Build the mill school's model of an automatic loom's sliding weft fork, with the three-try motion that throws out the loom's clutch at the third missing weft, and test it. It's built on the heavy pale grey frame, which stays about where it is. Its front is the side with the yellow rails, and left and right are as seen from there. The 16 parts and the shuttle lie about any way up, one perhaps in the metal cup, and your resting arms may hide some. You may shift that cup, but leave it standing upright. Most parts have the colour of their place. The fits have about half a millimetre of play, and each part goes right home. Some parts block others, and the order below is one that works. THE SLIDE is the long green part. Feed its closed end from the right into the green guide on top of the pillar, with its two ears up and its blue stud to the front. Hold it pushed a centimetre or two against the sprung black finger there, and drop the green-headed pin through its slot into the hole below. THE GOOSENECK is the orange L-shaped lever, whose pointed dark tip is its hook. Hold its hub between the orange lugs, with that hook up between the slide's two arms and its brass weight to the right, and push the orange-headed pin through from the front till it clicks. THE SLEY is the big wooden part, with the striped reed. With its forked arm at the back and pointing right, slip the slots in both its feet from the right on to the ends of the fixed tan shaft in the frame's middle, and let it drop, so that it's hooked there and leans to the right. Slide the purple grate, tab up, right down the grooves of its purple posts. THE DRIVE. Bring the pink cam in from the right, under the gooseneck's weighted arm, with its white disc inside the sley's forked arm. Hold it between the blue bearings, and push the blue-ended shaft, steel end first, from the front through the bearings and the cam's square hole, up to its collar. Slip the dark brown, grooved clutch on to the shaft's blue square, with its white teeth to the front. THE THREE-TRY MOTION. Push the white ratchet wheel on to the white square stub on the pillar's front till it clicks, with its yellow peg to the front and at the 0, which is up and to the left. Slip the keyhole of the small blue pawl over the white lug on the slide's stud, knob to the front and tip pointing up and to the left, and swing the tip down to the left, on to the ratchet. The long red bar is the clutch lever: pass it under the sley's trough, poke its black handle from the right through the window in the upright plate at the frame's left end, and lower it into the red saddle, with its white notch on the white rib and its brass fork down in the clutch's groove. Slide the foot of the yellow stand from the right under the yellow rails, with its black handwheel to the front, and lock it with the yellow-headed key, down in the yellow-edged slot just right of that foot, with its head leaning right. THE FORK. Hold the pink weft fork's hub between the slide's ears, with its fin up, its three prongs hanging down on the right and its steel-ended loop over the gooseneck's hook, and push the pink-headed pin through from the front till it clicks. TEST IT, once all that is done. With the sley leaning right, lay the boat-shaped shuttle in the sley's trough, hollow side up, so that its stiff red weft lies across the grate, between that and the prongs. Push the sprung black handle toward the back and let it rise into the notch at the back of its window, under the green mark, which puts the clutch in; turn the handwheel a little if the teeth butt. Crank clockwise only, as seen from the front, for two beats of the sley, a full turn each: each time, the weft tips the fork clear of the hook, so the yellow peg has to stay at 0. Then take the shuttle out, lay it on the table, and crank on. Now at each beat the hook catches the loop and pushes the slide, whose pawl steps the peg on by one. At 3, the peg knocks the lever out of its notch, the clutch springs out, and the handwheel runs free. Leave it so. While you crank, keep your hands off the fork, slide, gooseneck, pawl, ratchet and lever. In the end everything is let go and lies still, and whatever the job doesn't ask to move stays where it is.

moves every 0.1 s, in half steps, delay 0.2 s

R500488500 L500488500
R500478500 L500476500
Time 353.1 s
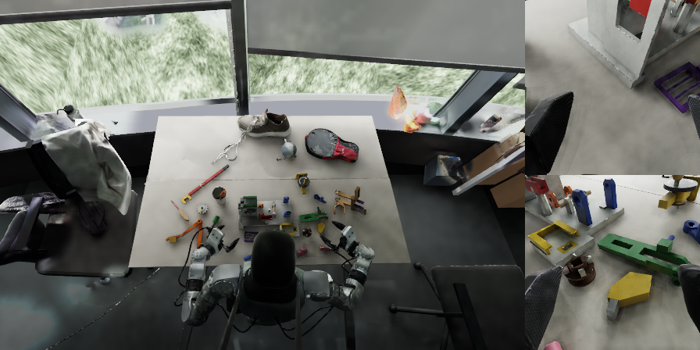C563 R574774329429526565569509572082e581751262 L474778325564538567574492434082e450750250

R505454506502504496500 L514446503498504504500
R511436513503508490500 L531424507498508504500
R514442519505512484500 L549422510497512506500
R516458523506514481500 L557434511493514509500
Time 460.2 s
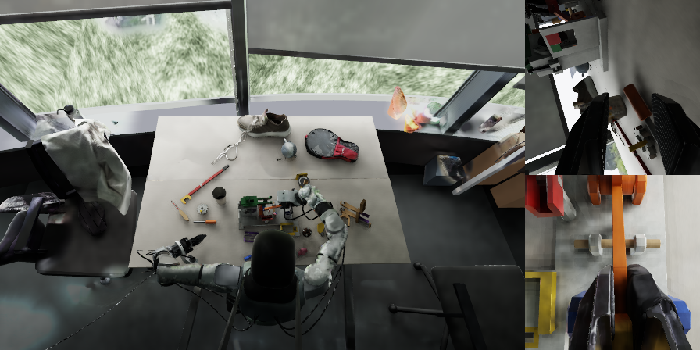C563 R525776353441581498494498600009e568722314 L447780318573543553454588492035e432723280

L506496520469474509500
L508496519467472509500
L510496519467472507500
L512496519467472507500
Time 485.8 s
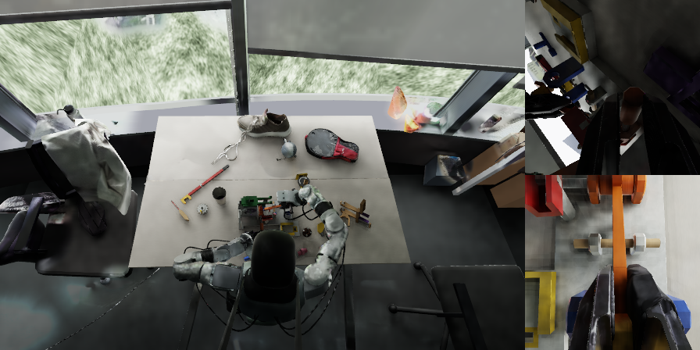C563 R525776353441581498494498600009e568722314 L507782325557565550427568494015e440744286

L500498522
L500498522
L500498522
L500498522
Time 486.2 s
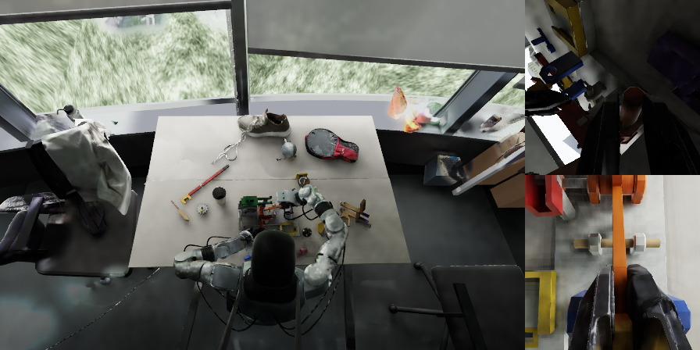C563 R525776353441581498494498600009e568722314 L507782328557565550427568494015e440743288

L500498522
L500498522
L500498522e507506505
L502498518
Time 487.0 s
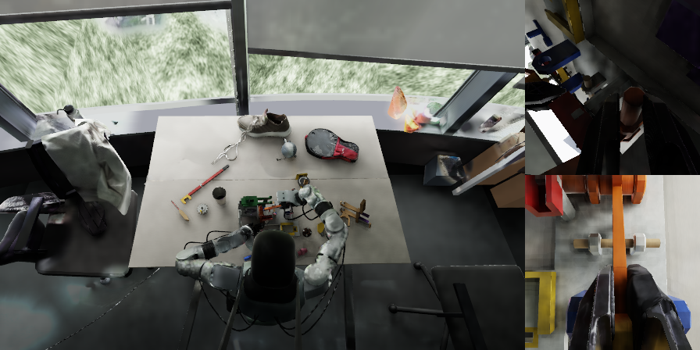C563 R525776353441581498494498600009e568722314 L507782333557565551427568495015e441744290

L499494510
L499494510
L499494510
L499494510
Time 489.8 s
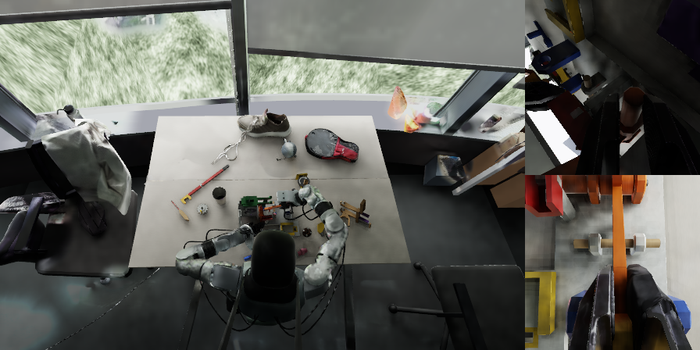C563 R525776353441581498494498600009e568722314 L507783333558565549427569495015e441744290

L499498506
L499498506
L499498508
L499498508
L499498510
L499498508
L499498508
L499498506
L499498506
L499498506
L499498508
L499498508
L499498510
L500500500500500500490
hold
L500498500
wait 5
R500500500500500498514 L500500500
R500500500500500498510 L500502500
R500500500500500498506
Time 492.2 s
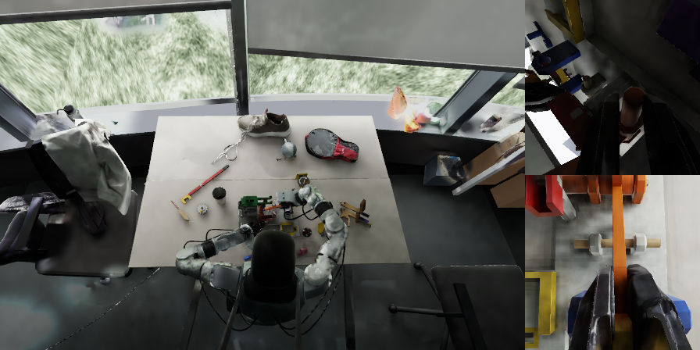C563 R525776353441581498494498600011e568722314 L507783333558565549427569495015e441744290

hold
L500502500500500500514
L502502500500500500510
L502502500500500500507
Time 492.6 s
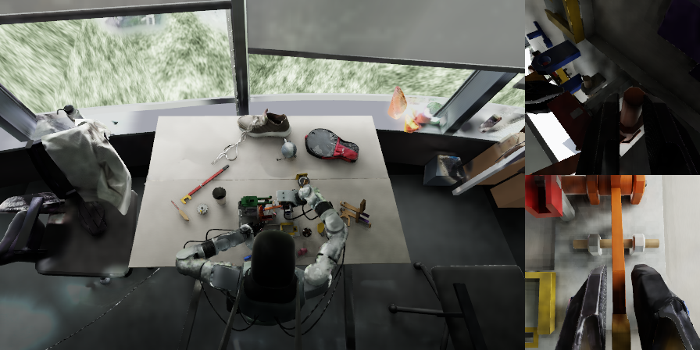C563 R525776353441581498495498600018e567722314 L507782333558565549428569494016e441744290

L502504496
L500504496
L500504496
L500504496
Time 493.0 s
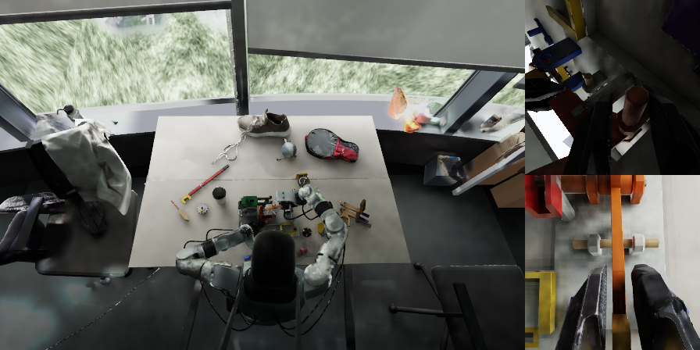C563 R525776353442581498495498600018e567722314 L507782333558565549428569494024e441744290

hold
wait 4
R508490499 L493492493
R516480501 L487484485
R524466500 L476468478500498498500
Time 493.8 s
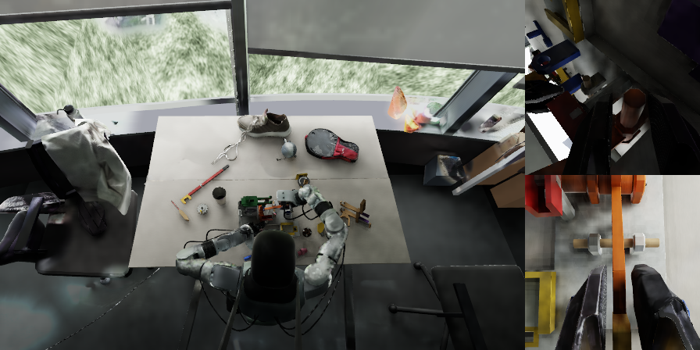C563 R525776353442581498494498600018e568721313 L507783333558566549427568494024e440743289

R526460502 L472456474499494494500
R522454502501504506500 L470442475497480486500
R518450502503508510500 L470430479496468478500
R507446507507518515500 L468426485496462474500
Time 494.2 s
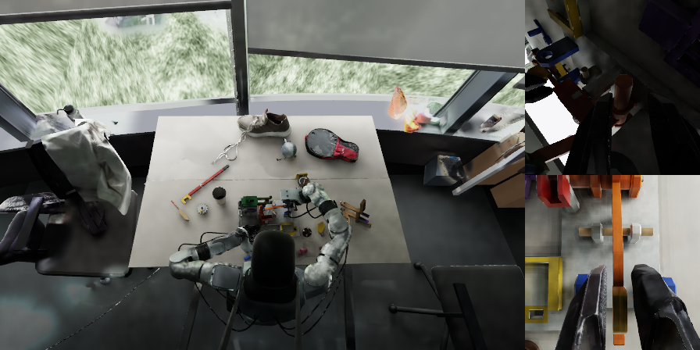C563 R530770353443582499494498600018e571718312 L501778328556566550428569490024e436737285

R495444512512528519500 L467428491496462474500
R483450514512534523500 L472440497496468478500
R479456514512536525500 L474452500498472482500
R480462518512538523516 L472454505501476484500
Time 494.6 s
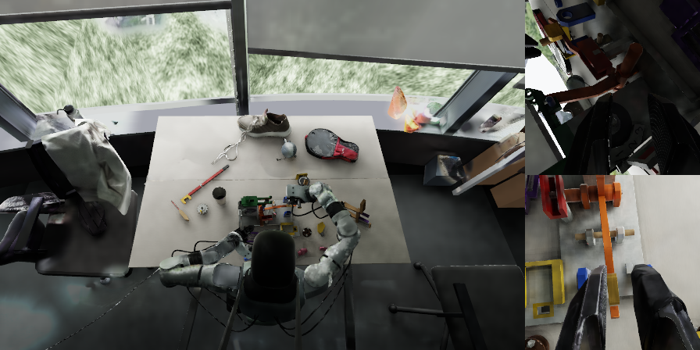C563 R532761355437576512510492599018e576714308 L495767325552561560442576472024e434733275

R484468518512540523516 L468450507503478488500
R491474517512540521508 L460452502499478488500
R495476516510540519500 L457456494495474484500
R502476520510542517500 L455462490492474483500e614592490
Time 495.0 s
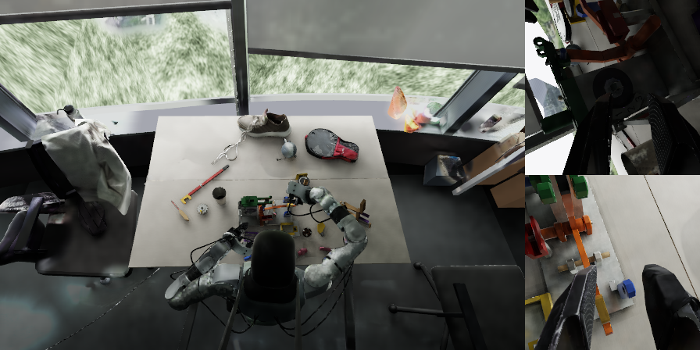C563 R530755359434567534534486593032e581712304 L489760327547556568460582460024e443747262

R508478519510544517500 L455466492492474479500e600570521
R516480519507544515500 L451474492488474481500e549532528
R520482516507544513500 L454474498488472475500
R528484516507544511500 L454478504489472471500e493502517
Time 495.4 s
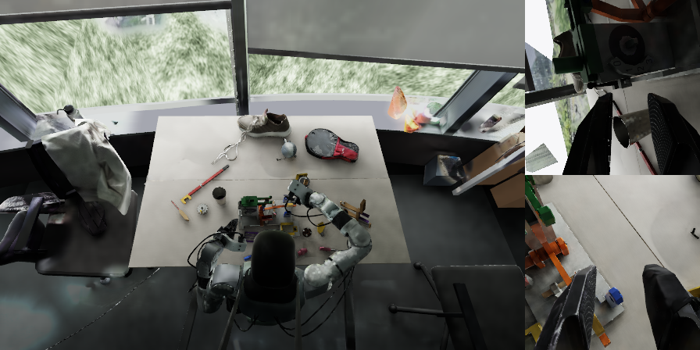C563 R531752362440559555558484580032e583713301 L480753327539553575480585451024e459761260

R533488513507546509500 L453480508489472469500e468488501
R539490512505546510500 L453484514489472467500
R543490510505546508500 L454484522491472463500
R551492509505546508500 L452492526489472463500e469486511
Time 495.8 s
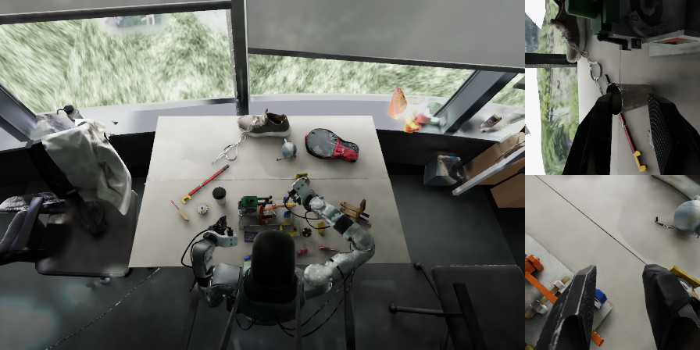C563 R537751365455554571578484561032e586713298 L470749330532552579504583445024e459762264

R555494507505546506500e512516483 L450498529489472463500e463482507
R561498504502546504500e510518483 L453502534490472461500
R562494502504546502500 L455506538490474459500
R566492500504546500500 L454506544490476461500e474486526
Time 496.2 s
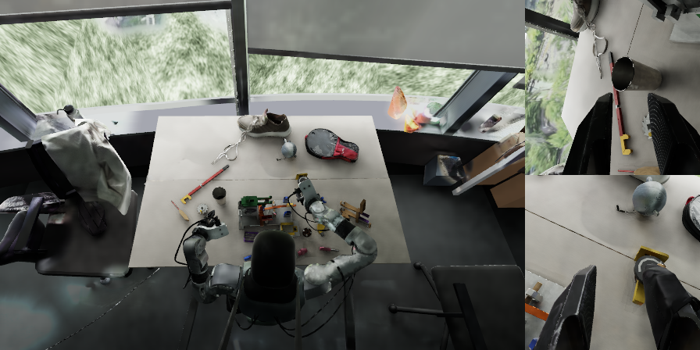C563 R547751365476552582592485536032e587714295 L460747335527549583532577444024e454760268

R570498496502546500500 L452510547490476461500e472484525
R576504491500546498500 L456514550492478459500
R579506489500546496500 L459514556494478456500
R581508485500546496500 L459516558494478458500
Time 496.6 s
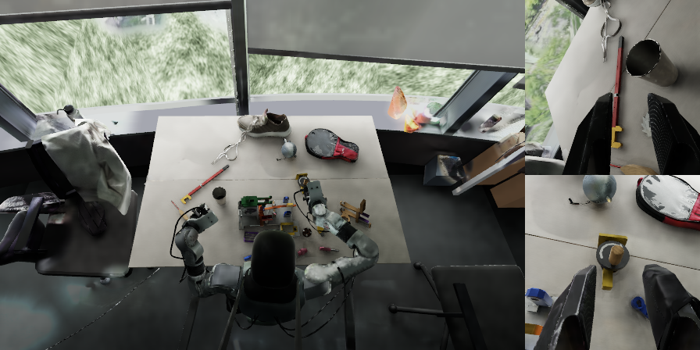C563 R559751365500552586598483510032e589715293 L451748344524546585557564449024e451759273

R585508482499548494500 L459518558494478460500
R586508478497546492500 L475514536496488474500
R588510476497546492500 L491508517497496488500
R563508482497532494500e507516487 L504500504
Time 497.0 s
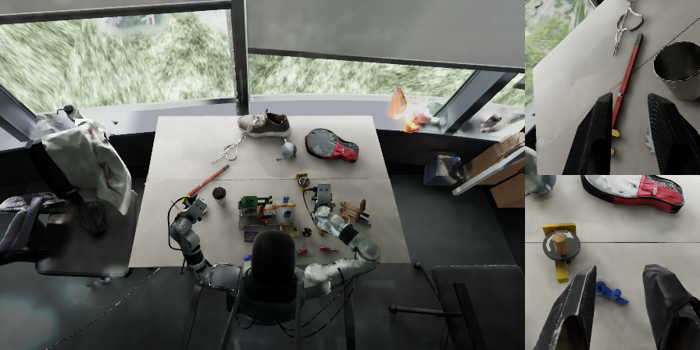C563 R572752362525552582596479484032e590716291 L443750353522543588577548458024e451758280

R564510480497530492500e505518488 L508496503
R573502481499534490500 L508494503
R561494488501528492500 L508494503
R567502488499528490500 L508494503
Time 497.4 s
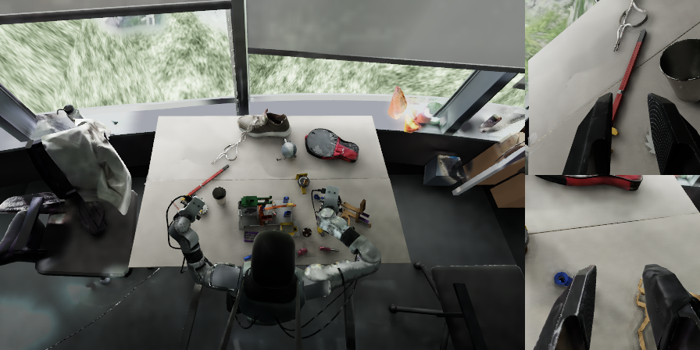C563 R583755358543553573590474466032e590718289 L442751354521544587578547458024e451758281

R571510487497528492500 L504496502
R573512487497528490500
R555510489497520492500
R542512496497514494500e500522498
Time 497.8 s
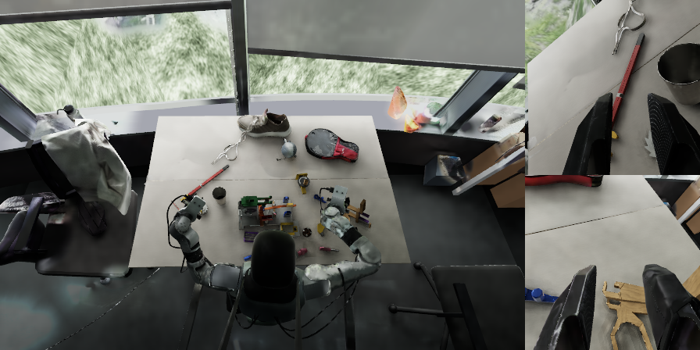C563 R594755357556551565583470453032e590719289 L443750354523543587577547457024e451758282

R536514503500510496500e500524500
R537506509502508496500
R533496509504506496500
R527504506502506496500
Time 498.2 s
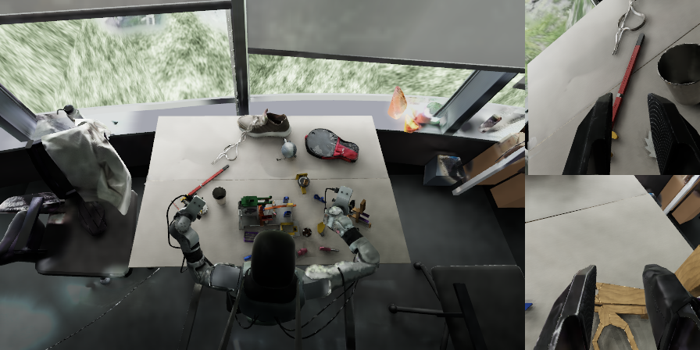C563 R599758356560552561580467449032e590721289 L443750354523543587577547457024e451758282

R523504506502504496500
R522504504500504496500
R524504504
R520504502500504498500e498518498
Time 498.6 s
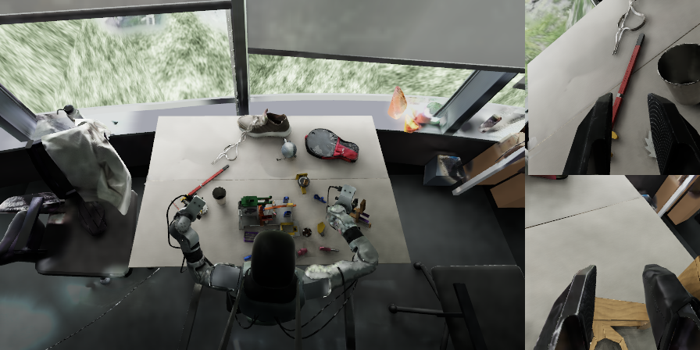C563 R603759358562550560578467447032e590723290 L443750354523543587577547457024e451758282

R514502501e500518498
R510496501
R512488501
R510496497
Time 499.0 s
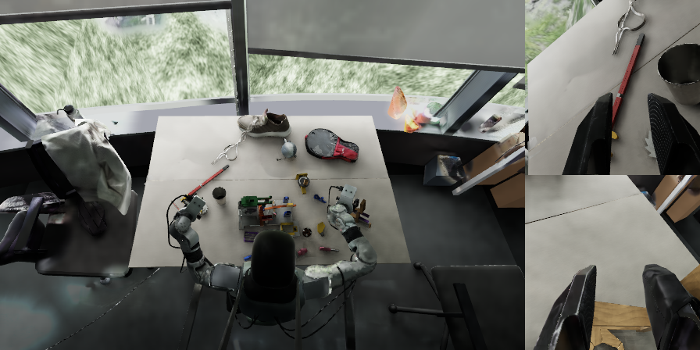C563 R604760359563551559577467446032e589724290 L443750354523543587577547457024e451758282

R508496497
R508498497
R506498497
R504500498
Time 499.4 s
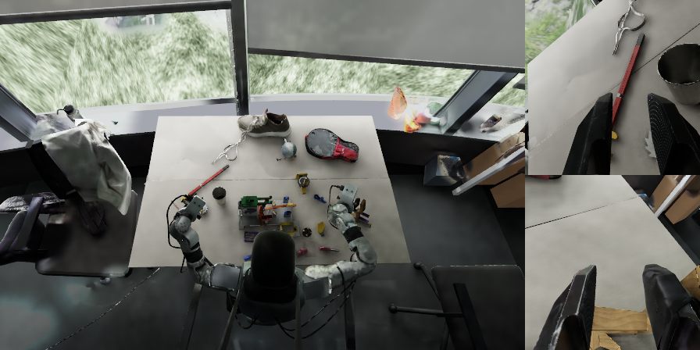C563 R604760359563550559577466446032e589724290 L443750354523543587577547457024e451758282

hold
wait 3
R495494490
R488490483
R473486472
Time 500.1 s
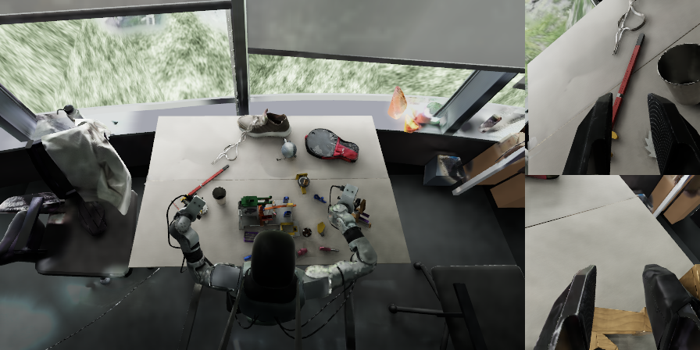C563 R606759358565549558576465445032e590724289 L443750354523543587577547457024e451758282

R461484465
R450480454501496506500
R437480450501494510500
R451488466501494508500e506500479
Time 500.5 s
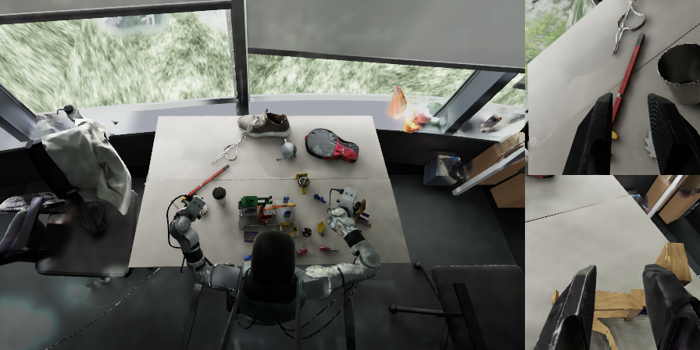C563 R601756352565549558576465444032e591722286 L443750354523543587577547457024e451758282

R445498471503490514500e504506480
R437500468507488515500
R428496464510486519500
R437504474518484524500
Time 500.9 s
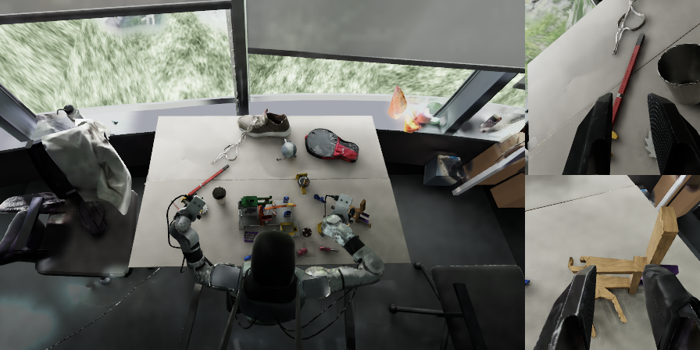C563 R593755344560552561580470447032e593721281 L443750354523543587577547457024e451758282

R452514482527482528500
R496508498535486515500
R535496513542490502500
R566490514528498481500
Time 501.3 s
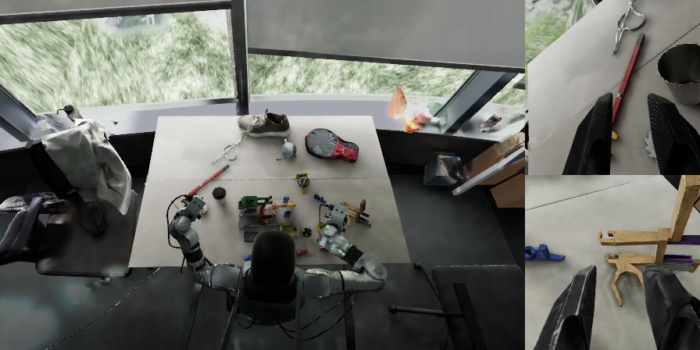C563 R586758340548551571586487451032e594720275 L443750354523543587577547457024e451758282

R575492511513504471500
R555498505502504476500
R546508494486510479500
R541512486472514478500
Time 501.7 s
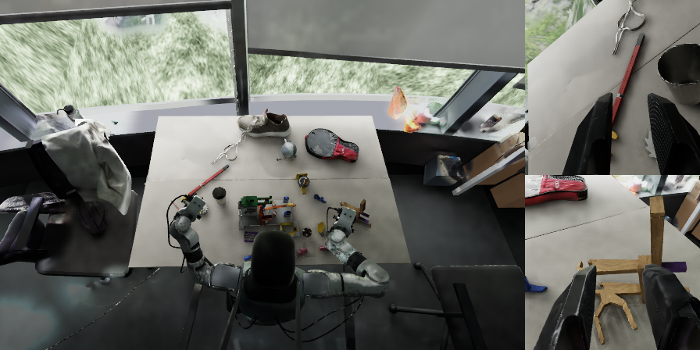C563 R598756342555534576584483448032e594719272 L443750354523543587577547457024e451758282

R533512483465522487500
R522514478462528497500
R519520488472522505500
R516524501483514508500
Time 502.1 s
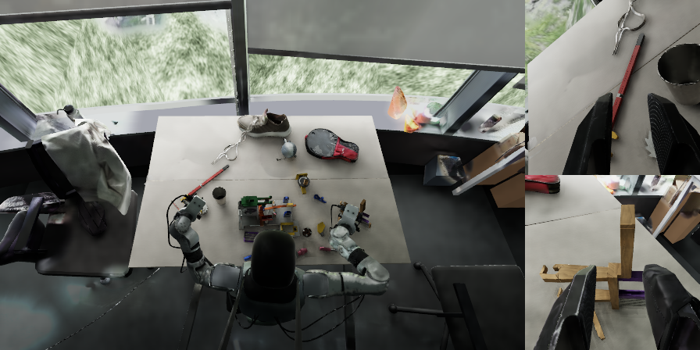C563 R603755341565540565576468443032e594718274 L443750354523543587577547457024e451758282

R519522506491508507500
R515516509494506505500
R513514507494504505500
R509514507496504504500
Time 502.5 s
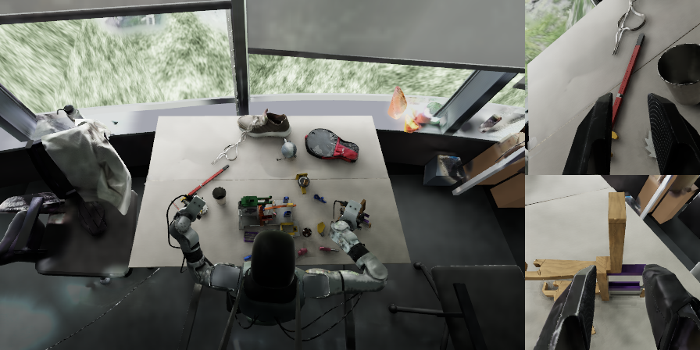C563 R607757342568545557573466440032e594720277 L443750354523543587577547457024e451758282

R509516507496504504500e498522504
R507516507496502504500e498524504
R507506505
R504500504
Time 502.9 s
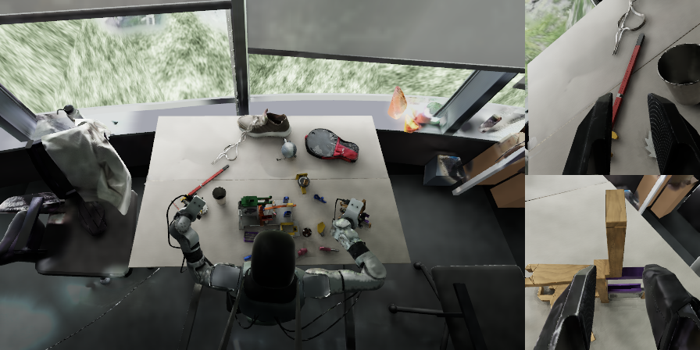C563 R608760343568548555572467439032e593722278 L443750354523543587577547457024e451758282

R498504500
R498506500
R496506500
R496506498
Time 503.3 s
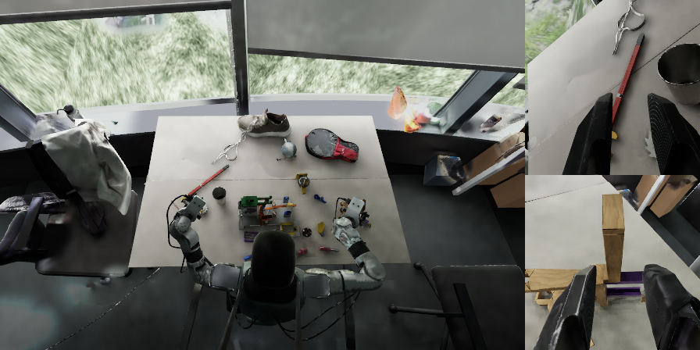C563 R609759344569548555572467439032e593723278 L443750354523543587577547457024e451758282

R498504498
hold
hold
hold
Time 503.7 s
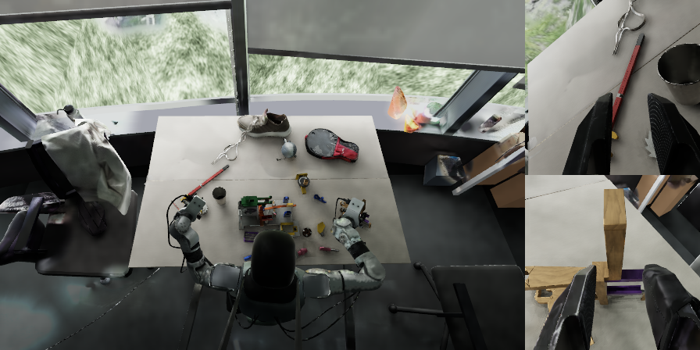C563 R609760344569548554572467439032e593724278 L443750354523543587577547457024e451758282

R509506511
R516510519500498500500
R516508517
R515510511
R513510511
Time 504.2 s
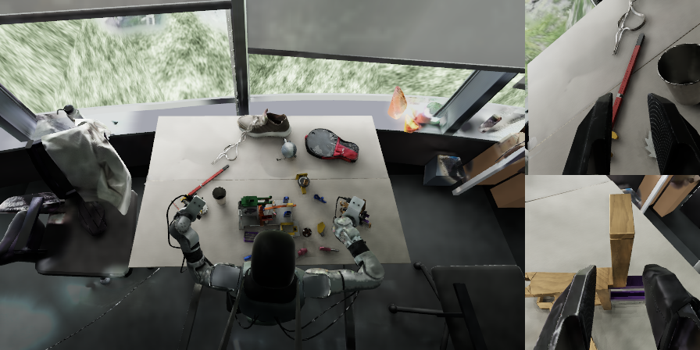C563 R611761346568548555572467439032e593725279 L443750354523543587577547457024e451758282

R513508513
R513506511
R509504509
R509506509
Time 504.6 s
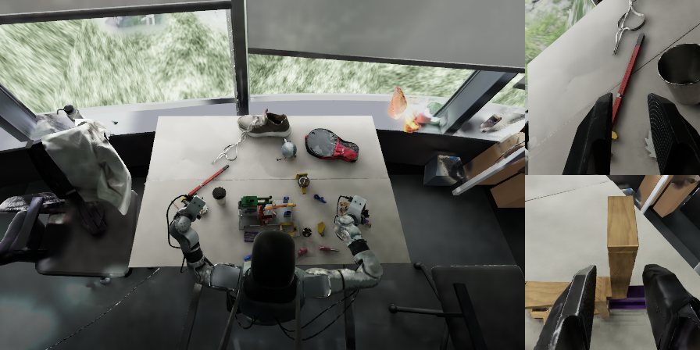C563 R613763348568549555573467440032e592726280 L443750354523543587577547457024e451758282

R509506511
R509504509
R504502504
hold
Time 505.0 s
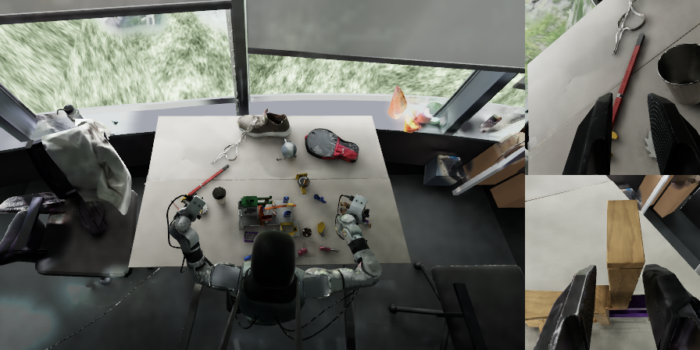C563 R614764349568549555573467440032e592727281 L443750354523543587577547457024e451758282

hold
hold
hold
hold
hold
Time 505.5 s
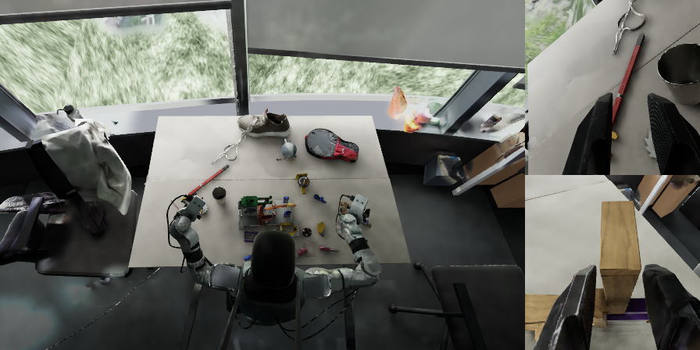C563 R615764349568549555572466440032e592727281 L443750354523543587577547457024e451758282

hold
hold
R498498502500498500500
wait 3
R500500500500498498468
